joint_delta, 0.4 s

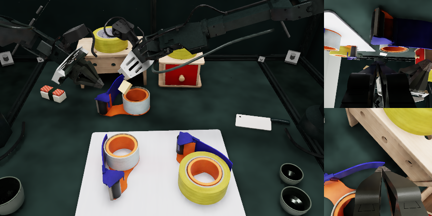R joints -14 26 -1 -44 33 50, 196 91 90, 50 54 -68, 81 -56 15, 0. L joints 51 -15 58 -79 50 116, 104 162 104, -21 -81 -54, 98 -20 -7, 0. Camera -502 23 510, 77 -5 -63, -5 -100 2

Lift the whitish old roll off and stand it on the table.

R546404616434525613530 L438503380709543163532
